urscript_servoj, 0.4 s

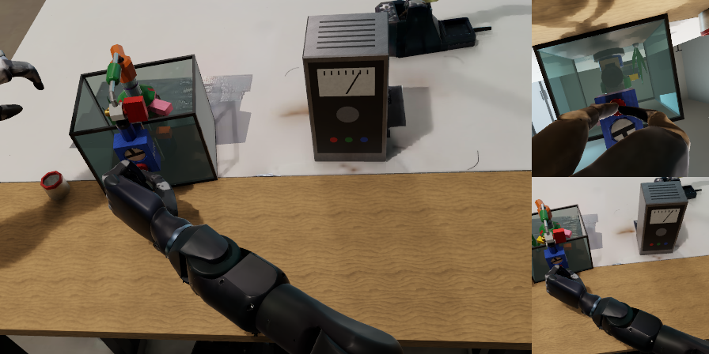R joints -47 5 59 34 -132 13 -8, 490 195 101, 89 36 -28, -30 93 23, 0, tips -19 84 178, -21 115 185, -26 87 129, -44 91 126, -64 96 121. L joints -53 78 -49 -3 21 -17 1, 479 301 258, 36 -27 -89, 57 -69 44, 34, tips 10 94 158, 9 158 163, 19 114 109, 37 109 105, 54 114 103. Camera 12 -189 710, 60 23 -76, 19 -97 -14
servoj([-0.8228, 0.0946, 1.0321, 0.5872, -2.3061, 0.2297, -0.1311]) # right
rq_move(255) # right
set_thumb([-0.019, 0.084, 0.178]) # right
set_index([-0.021, 0.115, 0.185]) # right
set_middle([-0.026, 0.087, 0.129]) # right
set_ring([-0.044, 0.091, 0.126]) # right
set_little([-0.064, 0.096, 0.121]) # right
servoj([-0.9188, 1.3691, -0.8620, -0.0542, 0.3650, -0.2905, 0.0131]) # left
rq_move(146) # left
set_thumb([0.010, 0.094, 0.158]) # left
set_index([0.009, 0.158, 0.163]) # left
set_middle([0.019, 0.114, 0.109]) # left
set_ring([0.037, 0.109, 0.105]) # left
set_little([0.054, 0.114, 0.103]) # left

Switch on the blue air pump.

servoj([-0.8237, 0.0982, 1.0282, 0.5920, -2.3094, 0.2377, -0.1255]) # right
rq_move(127) # left
set_index([0.009, 0.157, 0.163]) # left
set_ring([0.036, 0.109, 0.105]) # left
